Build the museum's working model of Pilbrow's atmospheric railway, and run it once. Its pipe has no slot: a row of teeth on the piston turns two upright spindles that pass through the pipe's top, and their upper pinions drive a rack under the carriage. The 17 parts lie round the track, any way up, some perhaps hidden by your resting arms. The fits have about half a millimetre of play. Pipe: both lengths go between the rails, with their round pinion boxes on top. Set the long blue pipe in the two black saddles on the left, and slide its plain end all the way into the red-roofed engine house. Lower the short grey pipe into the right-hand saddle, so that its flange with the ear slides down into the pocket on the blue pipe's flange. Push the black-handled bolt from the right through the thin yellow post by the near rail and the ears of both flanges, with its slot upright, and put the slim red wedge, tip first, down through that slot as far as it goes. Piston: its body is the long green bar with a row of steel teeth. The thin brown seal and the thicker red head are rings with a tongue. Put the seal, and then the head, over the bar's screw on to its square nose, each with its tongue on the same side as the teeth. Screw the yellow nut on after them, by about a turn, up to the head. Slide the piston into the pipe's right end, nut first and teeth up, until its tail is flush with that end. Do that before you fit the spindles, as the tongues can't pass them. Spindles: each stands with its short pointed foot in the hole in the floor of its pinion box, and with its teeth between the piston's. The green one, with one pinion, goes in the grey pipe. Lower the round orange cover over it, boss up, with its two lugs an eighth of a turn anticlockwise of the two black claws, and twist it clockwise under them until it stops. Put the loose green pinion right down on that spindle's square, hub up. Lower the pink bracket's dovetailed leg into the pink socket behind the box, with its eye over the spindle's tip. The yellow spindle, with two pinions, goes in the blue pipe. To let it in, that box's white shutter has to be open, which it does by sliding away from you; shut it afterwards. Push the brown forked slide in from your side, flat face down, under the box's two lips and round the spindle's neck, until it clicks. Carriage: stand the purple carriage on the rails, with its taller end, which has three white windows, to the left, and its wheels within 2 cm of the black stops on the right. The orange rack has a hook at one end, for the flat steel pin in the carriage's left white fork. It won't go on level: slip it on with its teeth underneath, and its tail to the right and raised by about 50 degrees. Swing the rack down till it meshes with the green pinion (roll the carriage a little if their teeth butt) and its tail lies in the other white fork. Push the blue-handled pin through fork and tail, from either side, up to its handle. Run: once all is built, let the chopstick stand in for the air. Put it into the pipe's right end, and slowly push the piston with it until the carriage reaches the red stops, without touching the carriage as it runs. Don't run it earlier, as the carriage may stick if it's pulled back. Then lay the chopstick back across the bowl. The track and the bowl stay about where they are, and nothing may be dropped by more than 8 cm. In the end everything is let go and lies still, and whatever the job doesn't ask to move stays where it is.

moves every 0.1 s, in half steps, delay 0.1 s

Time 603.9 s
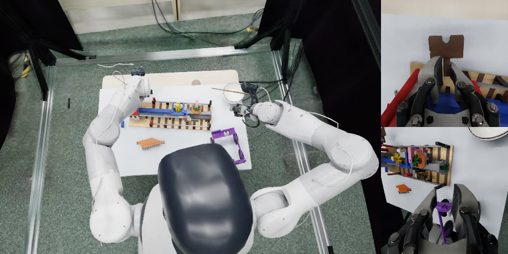C570 R553764368451577542585553502022e619668289 L446795405494593536599502511010e427700315

R436524494484496518500 L526436477500506497491
R436524494484496518500 L528434477
R437526492484494518500 L535442470500506500491e469466486
R433524494483494517500 L543452461500508500491e471472485
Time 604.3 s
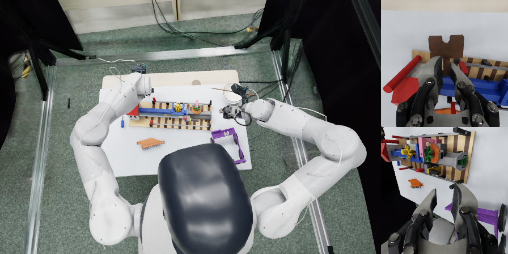C570 R541769366440574531577563499022e616673297 L450783400495593536600502508010e421690313

R436524494483496517500 L550458456500506497491
R436522494484496515500 L548466455500506497491
R436526494483494517500 L552476450500506497491
R436524494483494517500 L552484450500506500491
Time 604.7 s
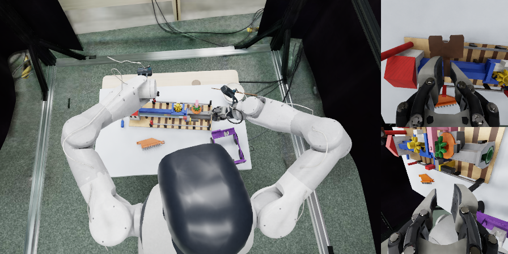C570 R527773365431569520569572493022e610679306 L458776391497593536600501505010e417685311

R439526494482496514500 L554490449500506500491
R436524494483494517500 L553494446500506500491
R436522494483494517500 L552496447499506499491
R464516498491498508500 L554500449500506497491
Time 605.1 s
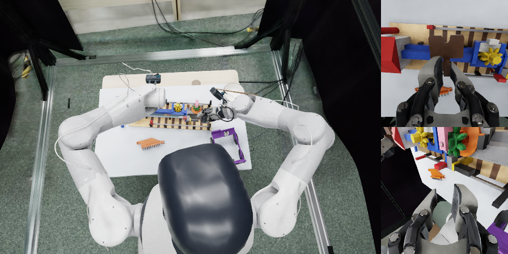C570 R514778364422562509561578486022e604686313 L468774380498593536600502501010e415684310

R487506499 L552504447501506499491
L553510443499506499491
L552518444499508499491
L551526449499508499491
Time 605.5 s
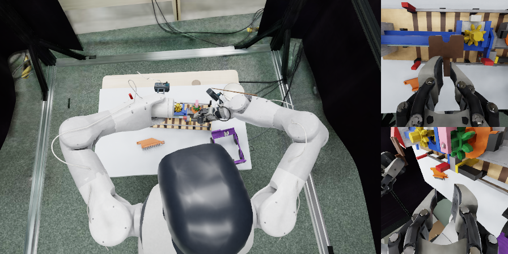C570 R512779363421561506560579485022e602689315 L478775370500593537600501498010e416685310

L544530451e522508511
L529518470e520494510
L516518485500504503491
L516524491
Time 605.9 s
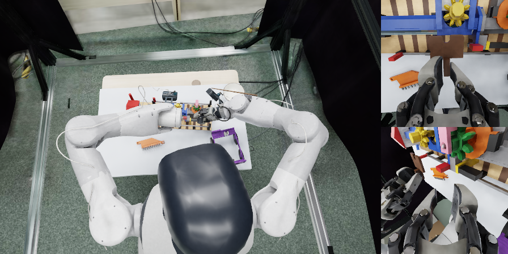C570 R511779363421561507560579485022e602689315 L485780363501593536600501495010e419687312

L518530486
L513524488499502499491e520496507
L509516492e519482506
L500510506
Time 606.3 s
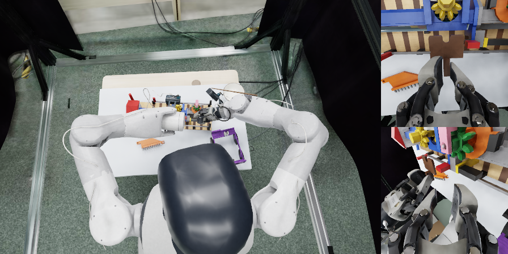C570 R511779363421561507560579485022e602689315 L488785360502593536600500494010e422688314

L502512507
L501512508
L502514504e522484506
L500516506e526478507
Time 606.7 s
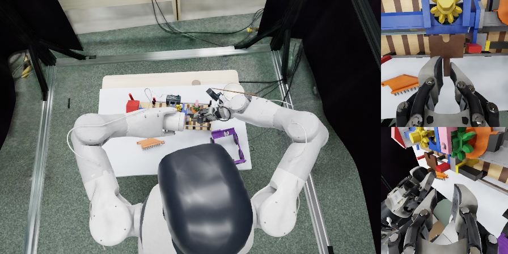C570 R511779363421561507560579485022e601689315 L488787362502593536600501493010e424688314

L496508510
L498502506
hold
hold
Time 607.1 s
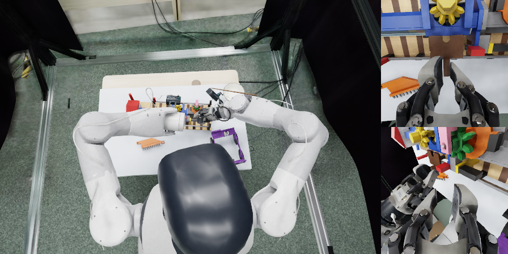C570 R511779363421561507560579485022e601689315 L488789362501593536600501493010e427685315

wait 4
L503502505500502503491
L505504507
L502504504
Le514488502
Le513488501
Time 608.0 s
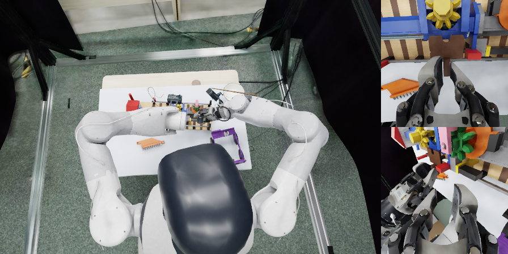C570 R511779363421561507560579485022e601689315 L489789363501593536600502493010e429685315

L496500502
hold
L497500500500500503491
L496502499
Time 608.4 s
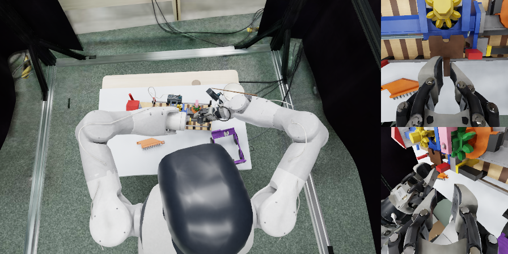C570 R511779363421561507560579485022e601689315 L489789363500593536600502493010e430683316

hold
Le513486501
Le513486501
hold
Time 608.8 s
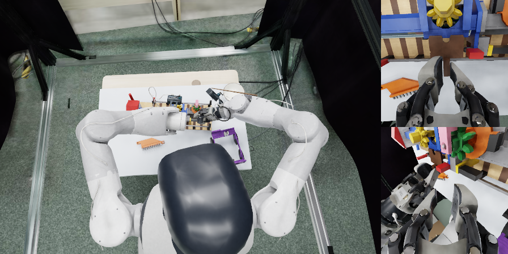C570 R511779363421561507560579485022e601689315 L489790363500593536600503493010e431682316

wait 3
L501500501
L501502501
L501502501
L501504501e523480501
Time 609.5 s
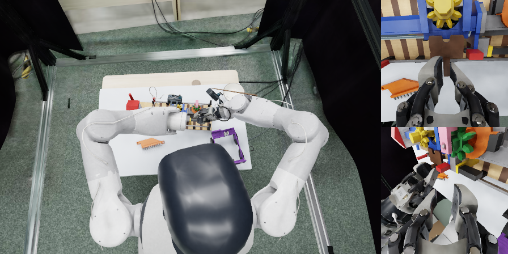C570 R511779363421561507560579485022e601689315 L489790363500593536600503492010e432681316

L500504506e528476501
L495500512
L495500512
L498500509
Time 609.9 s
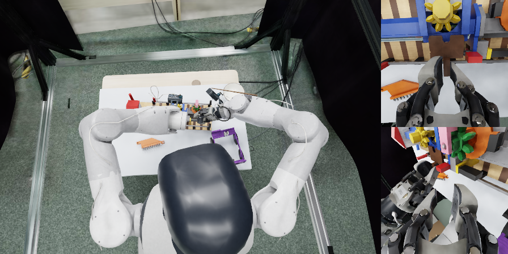C570 R511779363421561507560579485022e601689315 L489790364500593536600503492010e436678316

L498500511
L498500514e521488500
L500500500
L500500500500500500491
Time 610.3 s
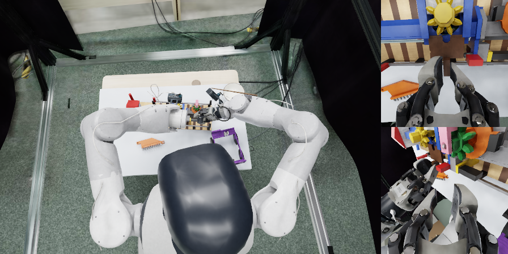C570 R511779363421561507560579485022e601689315 L489790365500594535600503493010e438677316

hold
hold
hold
hold
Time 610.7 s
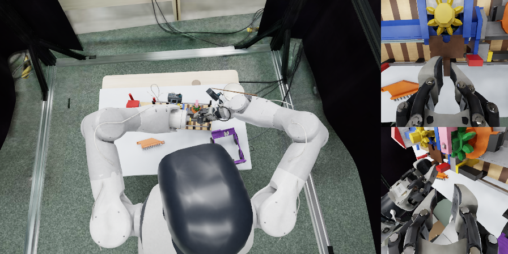C570 R511779363421561507560579485022e601689315 L489790365500594535600503493010e438676316

L500500503
L502500504501500499491
L501498508
L501496511
L501496514501500501491e518490500
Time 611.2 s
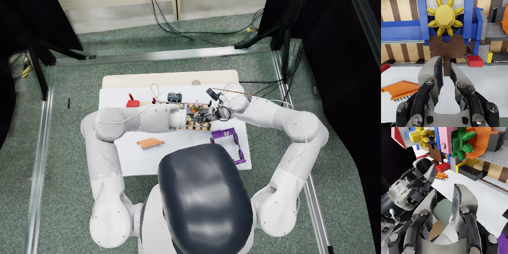C570 R511779363421561507560579485022e601689315 L489790366500594535600503493010e439676316

L500496516e524488500
L498494517502500504491
L500500500500500500491
L500500500
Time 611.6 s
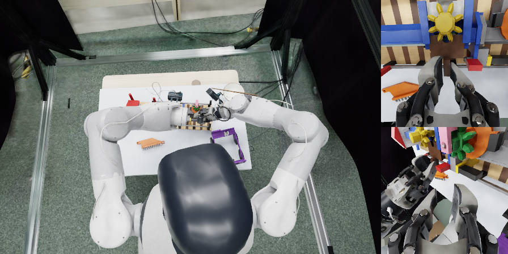C570 R511779363421561507560579485022e601689315 L489790367499594534600504493010e442675316

hold
hold
hold
L500500503
L500500506503500500491
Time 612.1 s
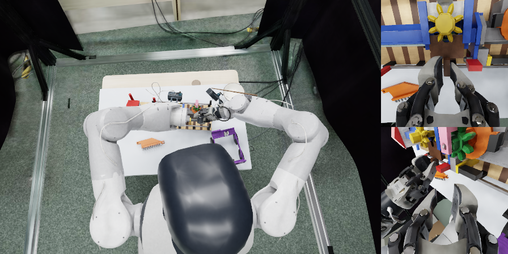C570 R511779363421561507560579485022e601689315 L489790367499594534600503493010e441675316

L500500506
L500498506
L499492510
L500492516e514490499
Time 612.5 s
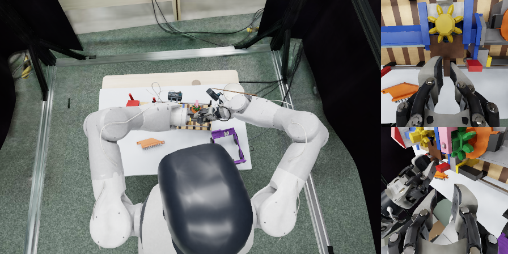C570 R511779363421561507560579485022e601689315 L489790367499594535600503493010e442675316

L498492520e517492499
L499492523503500503491
L497492521
L497494521
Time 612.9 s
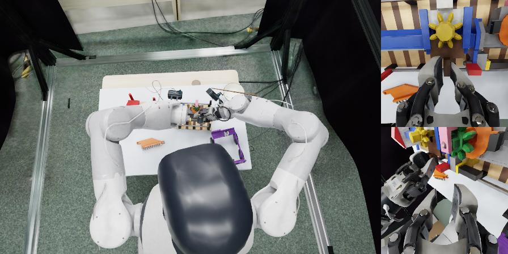C570 R511779363421561507560579485022e601689315 L489790369499594534600503493010e444674316

L498494517
L498494511
L498496509
L498496509
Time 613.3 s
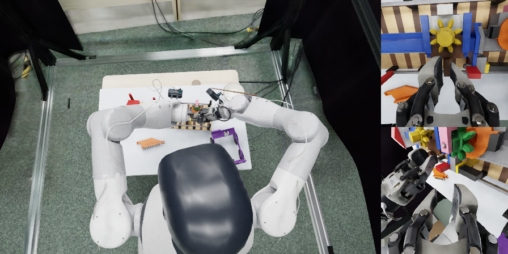C570 R511779363421561507560579485022e601689315 L489789371499594534600504493010e444674316

L498496509
L498496509
L498496509
L498496509
L498496509
L498496509
L498496511504502498491
L498496511
L498496511
L499496507
L499496507
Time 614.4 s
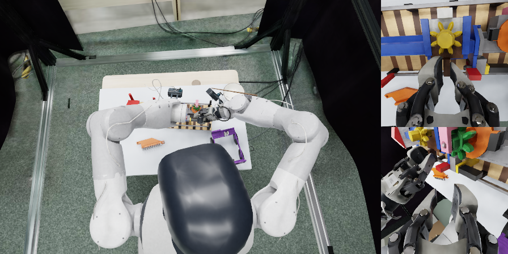C570 R511779363421561507560579485022e601689315 L489789372500594535600503492010e444674316

L499496507
L499496507
L499496507
L499496507
L499496507
L499496507
L499496507503498500514
L499496507503498500510
L499496504500500500507
L498502496
L498502496
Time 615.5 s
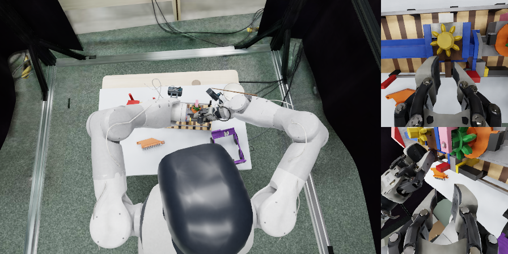C570 R511779363421561507560579485022e601689315 L489788373500593537600503492019e444674316

L500504494
L500504494
L500504494
L500504494
L500504494
L500502494
L501502496
L500502497
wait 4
L501498490
L500494482
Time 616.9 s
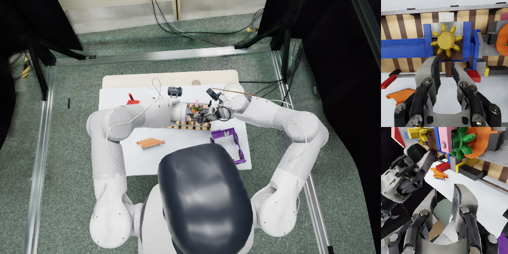C570 R511779363421561507560579485022e601689315 L489789373500593536600503492019e444674316

L499484477
L499476477
L502470480
L502468480
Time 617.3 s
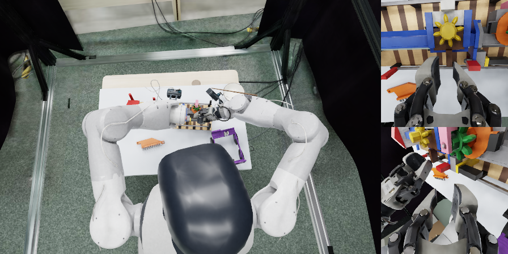C570 R511779363421561507560579485022e601689315 L488786369500593536600503492019e442671315

L502478489
L503492497
hold
hold
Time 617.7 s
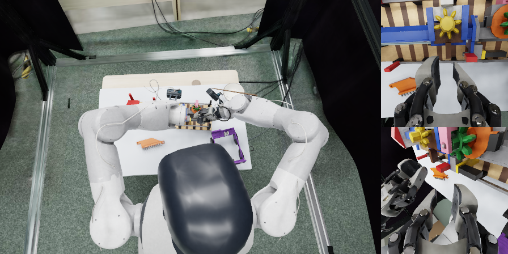C570 R511779363421561507560579485022e602688315 L488782367500593536600503492019e441668313

R529490504508502494500 L502484504501500501481
R558482506515504486500 L502468510501500501481
R564478506516506485500 L503462511503500500492
R563476505516506485500 L503460532504502501500
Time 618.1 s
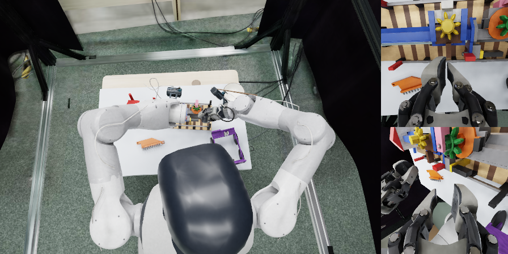C570 R518777364425565512564576489022e605684311 L488779368499593537600504492000e441666313

R567474503517506483500 L505460552503504503500
R563476505516506485500 L505460561506504502500
R561476503516506485500 L503480566506502502500
R565478505517506483500 L504498571506504502500
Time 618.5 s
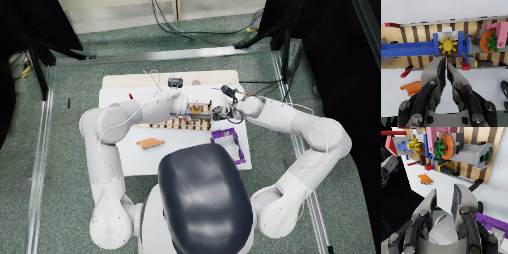C570 R531772366434571524572569495022e612677304 L489772378499592539599506490000e444664312

R564476503516504485500 L503508569506504502500
R562476502515504484500 L502526561504502504500
R565476505516506482500 L502544555504502504500e521564521
R563476505515506484500 L502554549503504503500e517570520
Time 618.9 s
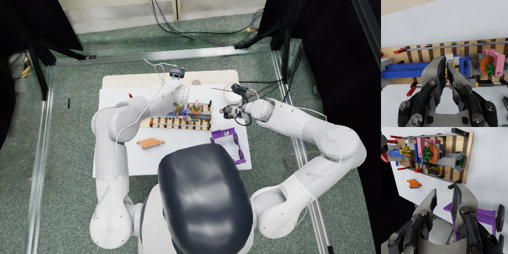C570 R545768367444575534580560500022e617672295 L490774392498590543599509487000e450671315

R565476505515506484500 L504552538503502500500
R565476505514504481500 L503546530
R558478504513504482500 L503542524501502501500
R536486502508504491500 L501526514
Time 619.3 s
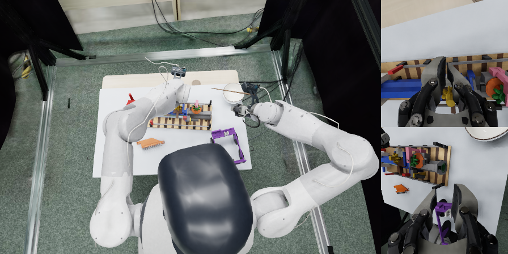C570 R558763368455578544587548503022e620667287 L491783399498589545598510485000e454682318

R528490501507502493500 L499518504
R531490501506502490500 L499516501
R530490502505502491500 L501516499
R524492500505502494500e510500482 L501514499
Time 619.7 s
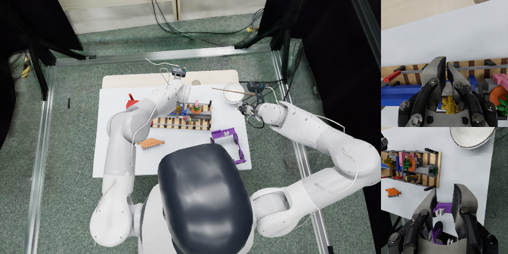C570 R564761369461578549590542504022e621665283 L491787401498589545598510485000e455686318

R520494499504502496500e510502485 L500510500
R514494499504502496500 L499510499
R516496500502500494500 L500508500
R514496499501500496500 L501508499
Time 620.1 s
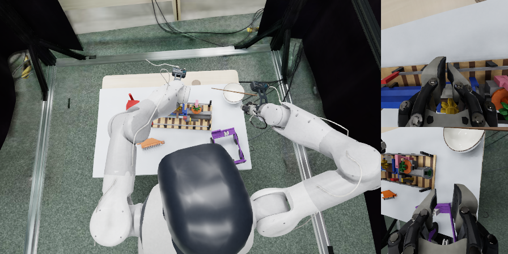C570 R568760369465578552592539504022e622664281 L491789401498589545598510485000e456688318

R516496500502502494500 L501508499
R513496501 L501508499
R504498498 L500506500
hold
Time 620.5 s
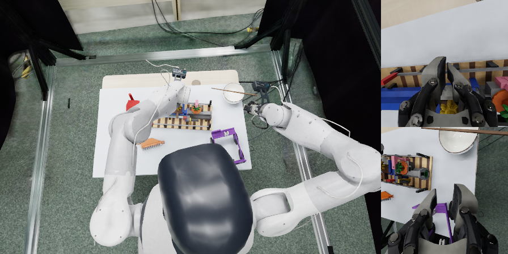C570 R570759369467578553593536504022e622664279 L491790401498589545598510485000e456689318

hold
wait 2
L501500493
L501500487
L499498486
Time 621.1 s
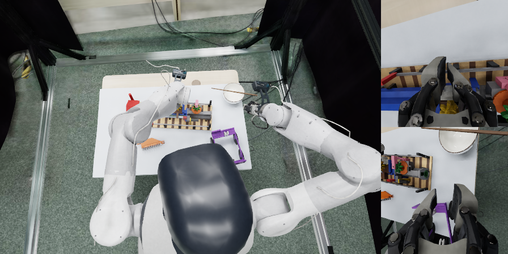C570 R570759369467578553593536504022e622663279 L491790400498589545598510485000e456689318

L499496486
L499498489
L501500493
L500500500500500500500
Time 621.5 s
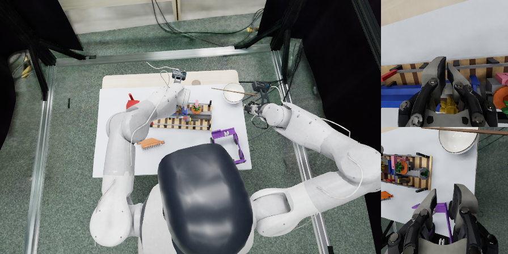C570 R570759369467578553593536504022e622663279 L491790399498589546598510485000e454687318

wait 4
R499502480501484496500 L496478502
R498504463499468492500 L492454503500500497500
R499504462498470493500 L473446492502496491500
R500502470501476493500 L455452476505494488500
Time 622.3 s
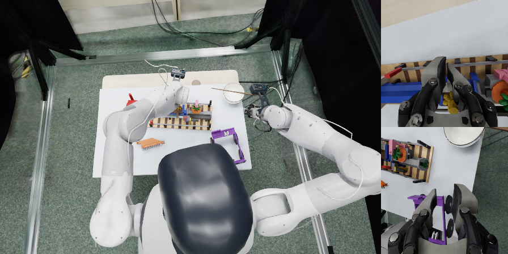C570 R570759364463580548593532518022e622662277 L489785399499589546599509485000e451683318

R498504472501478496500 L448458465503492487500
R497504470501478496500 L452462460503494487500
R498504472501478496500 L449464460503494487500e406468473
R497502470500476497500 L448466459502494486500e405476469
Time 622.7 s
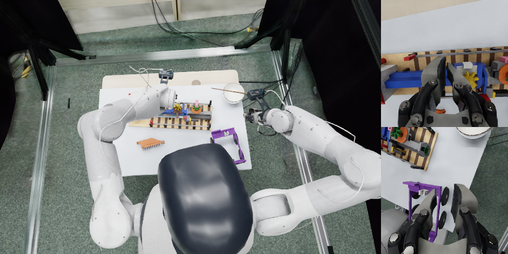C570 R570760358459581542590528534022e622661275 L479777392504587549600501490000e436673314

R500500482500486497500 L470476473502496489500
R499500483501486499500 L470476473502496491500
R497502476503480497500 L458472466502494489500
R498504472501478499500 L445466462502492486500
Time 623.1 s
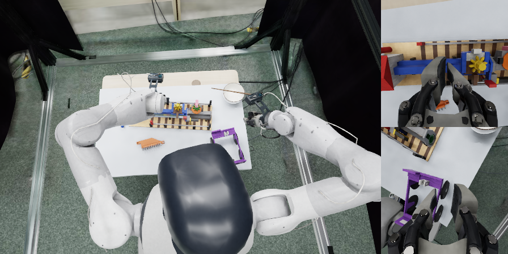C570 R570761354456582537585525546022e623660273 L470772386509586551600493494000e422669309

R497502482500486500500 L466478472502496491500
R497502482501486499500 L466478475502496491500e445498462
R496502475501478499500 L457472467503496487500e429500448
R496502472503476500500 L445468462503492484500
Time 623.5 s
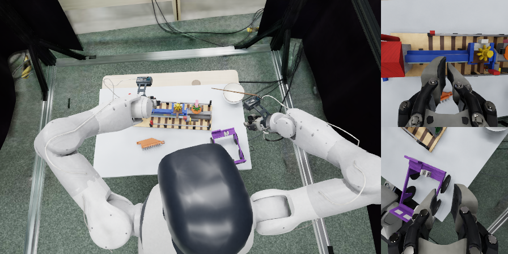C570 R569761349453583531578523558022e623660272 L462767380514584552599485497000e410667301

R499502483503486500500 L467478474501496490500
R497500482501488501500 L467478474502496491500
R496500475503480500500 L457470467502496489500
R497502473503476500500 L444468461502494486500
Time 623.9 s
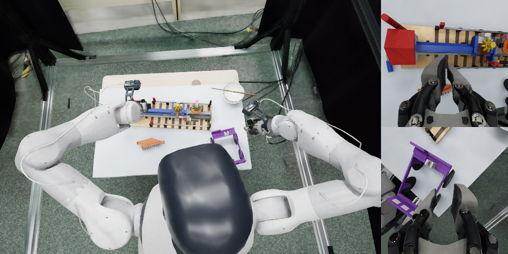C570 R569762344450583526570521568022e624661270 L453763373519582554597477500000e398666290

R496500483501486501500 L465478477501496490500
R498500485503488503500 L467478474501494490500
R496502478503480503500 L457470467503494487500e447530421
R494502471503476503500 L447468461502494486500e442544403
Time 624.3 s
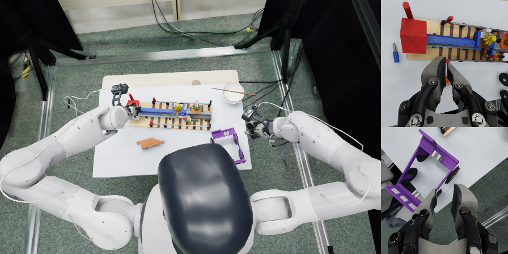C570 R569762340447583520560519578022e625661269 L444758367523580555595470503000e389668278

R496500483503486503500 L467478476501496490500
R496500478503482503500 L491488495502498494500
R495504463506468502500 L503494500
R493504456507464504500
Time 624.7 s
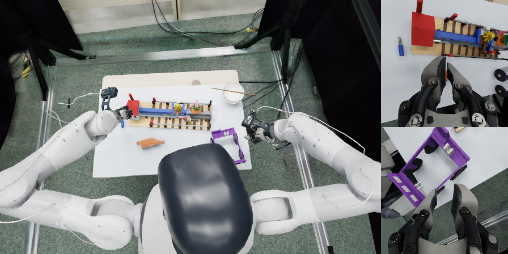C570 R569763335445582515549518585022e626663267 L439755363527578556593464505000e382673267

R492502455507466507500
R492502455506466508500
R493504456506466508500
R492504458508466509500
